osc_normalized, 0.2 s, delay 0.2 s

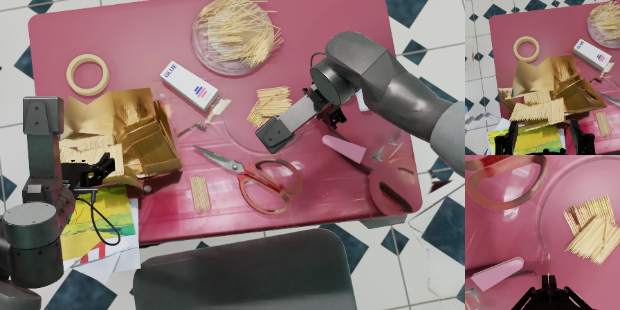R 405 -182 31, 0 0 -100, 90 44 0, 0. L 356 221 195, 53 -12 -84, -17 -99 3, 70. Camera 143 22 1164, 18 -3 -98, -17 -99 0

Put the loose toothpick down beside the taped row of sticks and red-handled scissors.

[-0.078, 0.147, 0.047, 0.000, 0.000, 0.000, 1.00, 0.000, 0.000, 0.000, 0.000, 0.000, 0.000, -1.00]
